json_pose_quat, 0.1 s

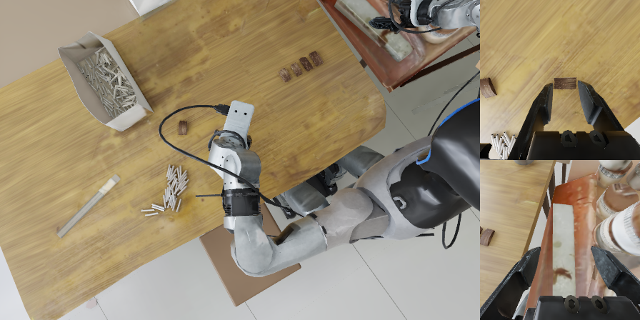R 354 -232 58, 66 14 -74, 21 -98 1, 76. L 262 226 36, 28 -32 -91, -72 -69 2, 34. Camera 116 299 742, 14 -7 -99, -50 -87 -1
{"right": {"position": [0.354, -0.232, 0.058], "rotation": [0.034, -0.927, -0.101, -0.359], "gripper": 0.076}, "left": {"position": [0.262, 0.226, 0.036], "rotation": [0.093, 0.899, -0.380, 0.196], "gripper": 0.034}}

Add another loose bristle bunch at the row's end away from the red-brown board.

{"left": {"position": [0.275, 0.210, 0.036], "rotation": [0.093, 0.879, -0.428, 0.188], "gripper": 0.030}}
